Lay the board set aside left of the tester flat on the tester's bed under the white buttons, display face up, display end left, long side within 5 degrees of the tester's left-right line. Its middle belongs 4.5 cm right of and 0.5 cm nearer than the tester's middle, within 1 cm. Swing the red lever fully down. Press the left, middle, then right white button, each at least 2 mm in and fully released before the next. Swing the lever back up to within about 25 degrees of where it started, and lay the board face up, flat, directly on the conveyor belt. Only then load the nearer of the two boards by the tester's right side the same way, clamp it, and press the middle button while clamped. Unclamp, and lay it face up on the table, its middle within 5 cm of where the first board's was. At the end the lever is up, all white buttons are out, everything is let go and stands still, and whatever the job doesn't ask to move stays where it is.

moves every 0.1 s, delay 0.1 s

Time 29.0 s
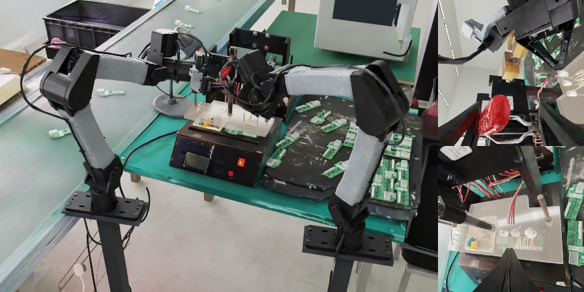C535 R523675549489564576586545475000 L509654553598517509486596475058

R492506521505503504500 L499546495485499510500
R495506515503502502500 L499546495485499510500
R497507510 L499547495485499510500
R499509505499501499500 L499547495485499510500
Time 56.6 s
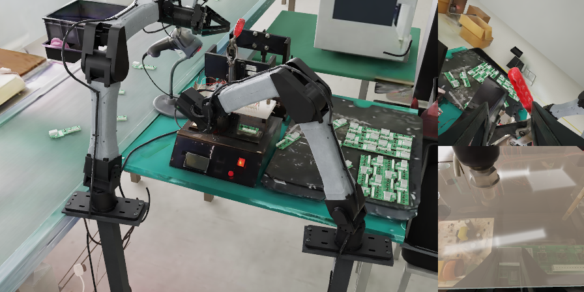C535 R510693557532549581593501462024 L509629579598518488501443418043

R501515502497499497490
R502514500497499497490
R503514500496499496490
R503513500497499497490
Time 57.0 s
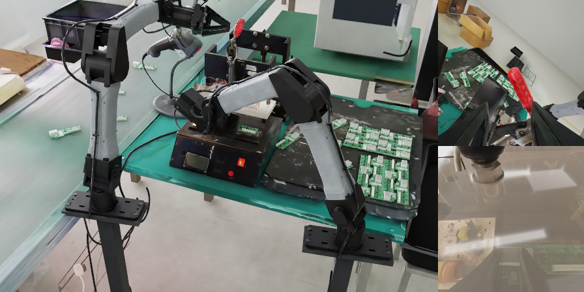C535 R510694558532549581593501463024 L509629579598518488501443418043

R503512500497499497490
R503512500497499497490
R503511500497499497490
R503508499498499497490
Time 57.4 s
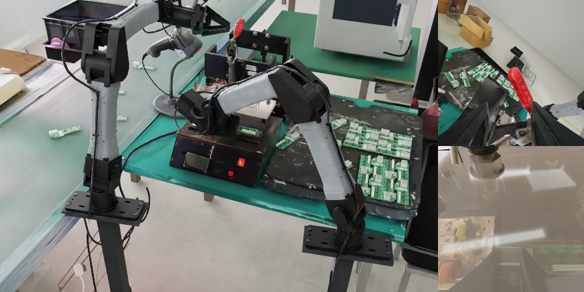C535 R510696558532550580593499463024 L509629579598518488501443418043

R502506499
R503504498
R502503498
R501502499
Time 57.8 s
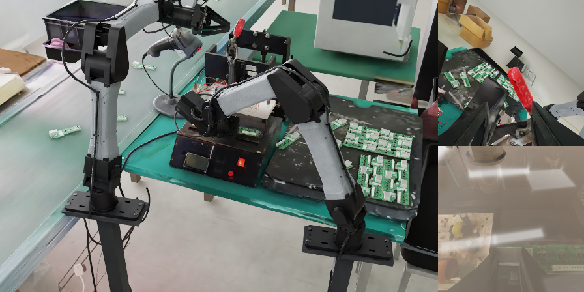C535 R510697558533550580593497464024 L509629579598518488501443418043

hold
hold
R501500500500500500516
R501500500500500500516
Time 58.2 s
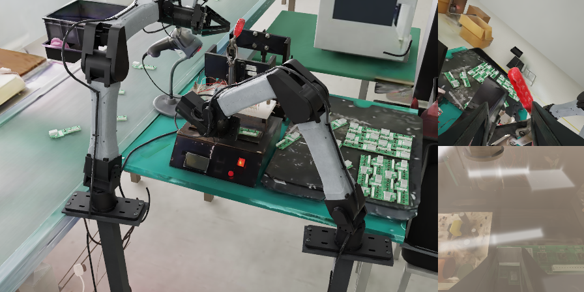C535 R510697558533551580593497464033 L509629579598518488501443418043

R501499500500501500510
R501498500
R499487499503501503500
R497477498505501505500
R496475495506501506500
R496474493507502507500
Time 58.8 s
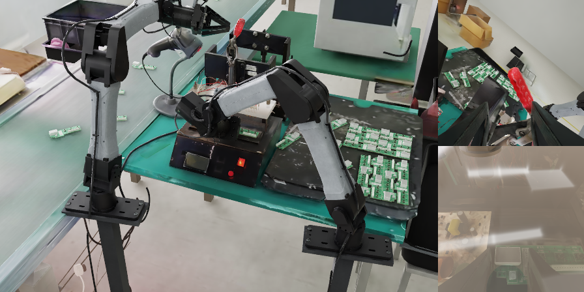C535 R511697558533550580593497463038 L509629579598518488501443418043

R495473486507502508500
R492473478506502508500
R492476471504501507500
R492479468503501507500
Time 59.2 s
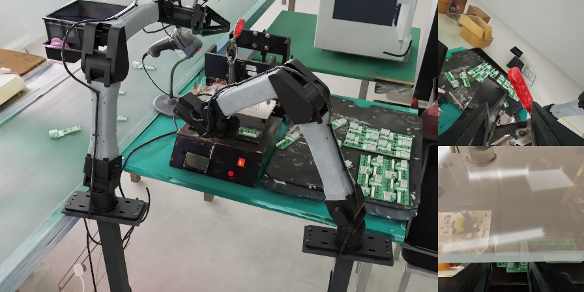C535 R509695551533550580593498463038 L509629579598518488501443418043

R495483470502500504500
R499487472500500501500
R500487482
R499486491503501504500
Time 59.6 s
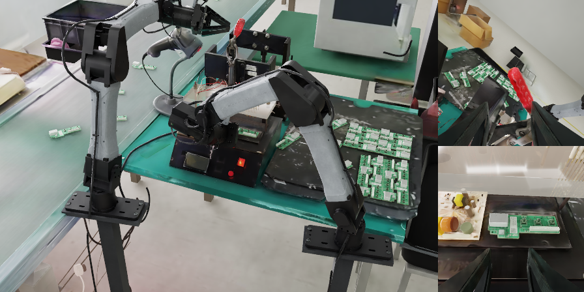C535 R509695544534552578593493464038 L509629579598518488501443418043

R498485496504501505500
R498485496504500504500
R498485496503500504500
R499485496503500503500
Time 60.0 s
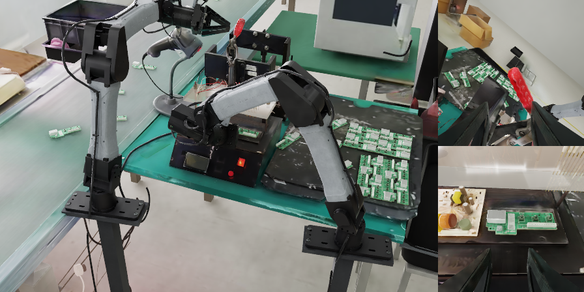C535 R509695543534552579593495463038 L509629579598518488501443418043

R499487497503500503500
R499491499503500502500
R500496499
hold
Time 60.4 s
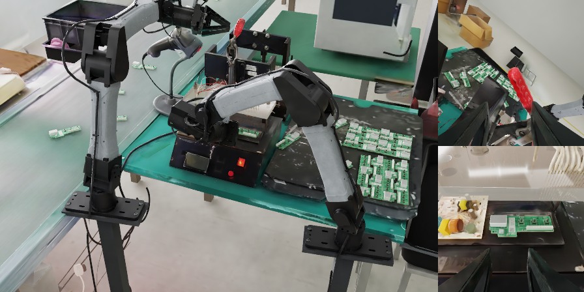C535 R509691543533550580593498463038 L509629579598518488501443418043

hold
hold
hold
hold
R501496486494497508462 L500500500500500500515
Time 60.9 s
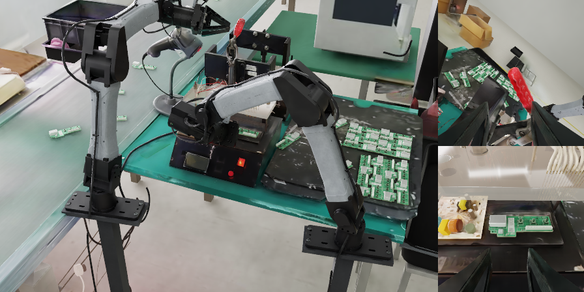C535 R510691542533551580593498463026 L509629579598518488501443418047

R501492472488494516462 L500500500500500500515
R504478463486489524486 L500501502498498501507
R505468461485486527500 L500502504496496502500
R512462478487486525500 L509504498495497503500
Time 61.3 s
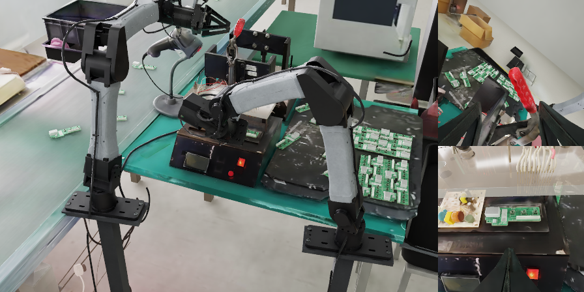C535 R514680532512563577594518471000 L509630580598519489502442419057

R515460494489487523500 L519505491496498503500
R521471512492491517500 L527503485503500501500
R525480521494494512500 L528500483508501499500
R517503521494494505500 L518495482517502498500
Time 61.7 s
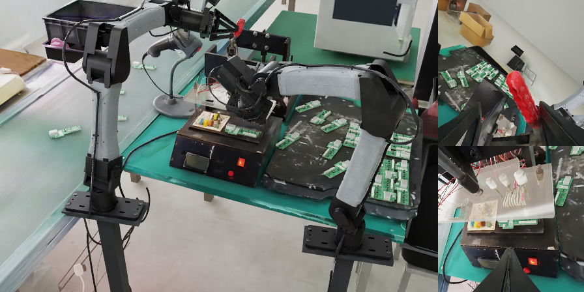C535 R523667535495565576588539473000 L518632574597519487500446416058

R508519519494494500500 L510492482524503497500
R501526517495494499500 L499489483532502497500
R499524517497496500500 L494487483537502496500
R497519512497497499500 L491489483540501496500
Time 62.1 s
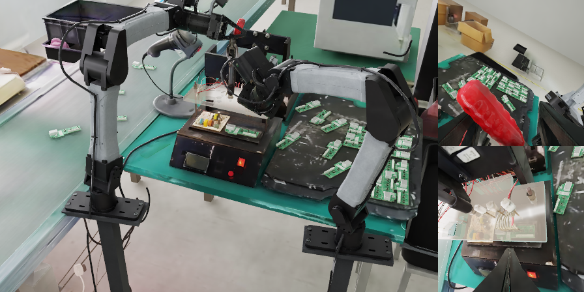C535 R526669540492565575587542473000 L519630569597520489496466406058

R496516507496497497500 L491492482541501497500
R496513504496496498500 L490493479541502497500
R496511504497497498500 L489492477542503497500
R496510504497497498500 L489495476542503498500
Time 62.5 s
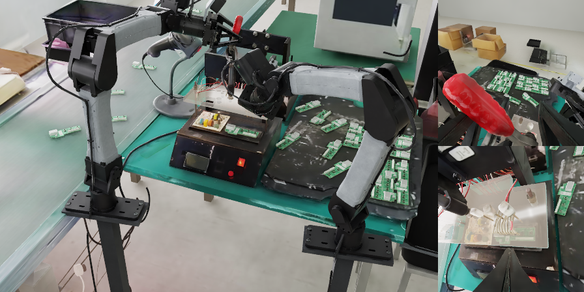C535 R526671541492566575587541473000 L515630563598520498496509401058

R496510504497497498500 L489499477542503499500
R497508504498498499500 L490503479542502500500
R498504503 L490507481542502500500
R499501501 L491511483542503501500
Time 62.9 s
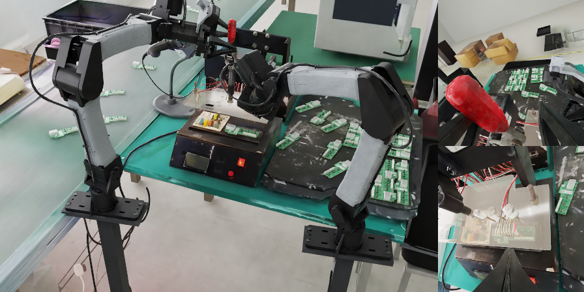C535 R525673542491567573588539474000 L512632555598519503493548413058

L491517486541504502500
L493522491541504502500
L494524494540505502500
L496525497536505502500
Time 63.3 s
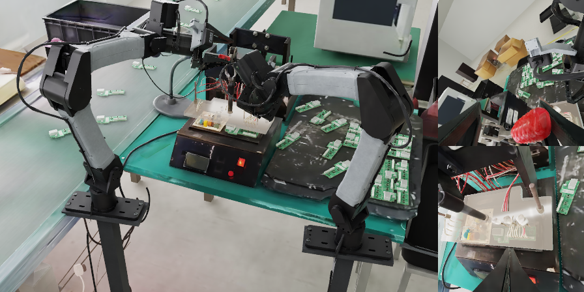C535 R525674542491568573588539475000 L509638551598519504489575434058

L497526499533504503500
L498531502525503503500
L499534504519502504500
L499538505512500504500
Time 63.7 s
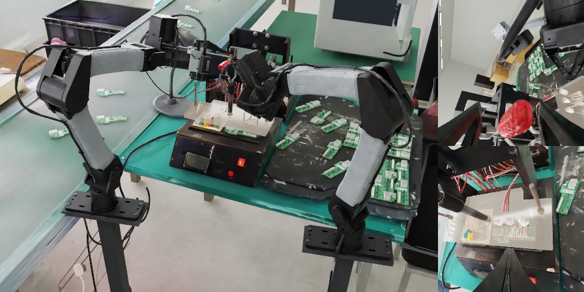C535 R525674542491568573588539475000 L509647550598519505485590458058

L499541507508499505500
L499546508503498506500
L499552508498498508500
L498551506494498509500
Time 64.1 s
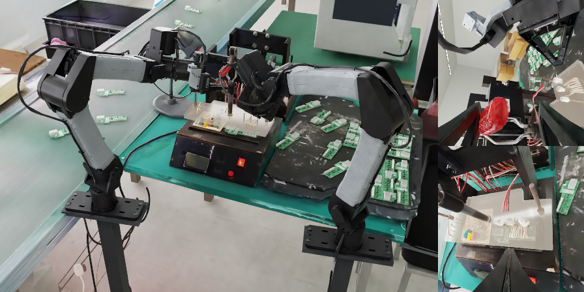C535 R525674542491568573588539475000 L509654551598518507485594470058

L497553505489498510500
L497550504487498510500
L497548503487498510500
L497547503487498510500
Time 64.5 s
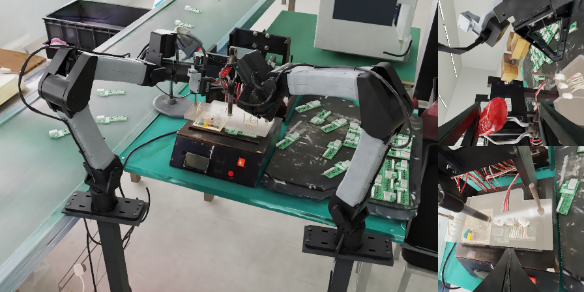C535 R525674542491568573588539475000 L509654551598517508485596474059

L497547503486498510500
L497547503486497510500
L497547503486498510500
L497547503486498510500
L497547502486498510500
R501502506500501500500 L497547503486498510500
R501504513501503501500 L497547503486497510500
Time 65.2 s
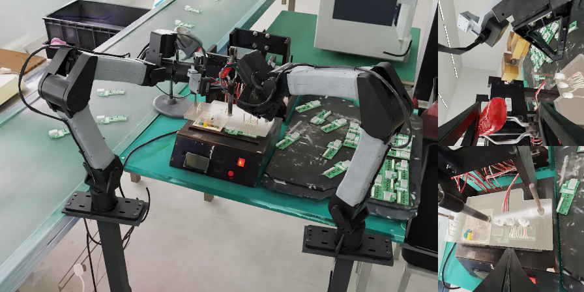C535 R525674543491567573588540474000 L509654551598517508485596475059

R501506520502504502500 L497547503485497510500
R500506522503504503500 L497547503485497510500
R500505521503504503500 L497547502485498509500
R500505518503504502500 L497546502485498509500
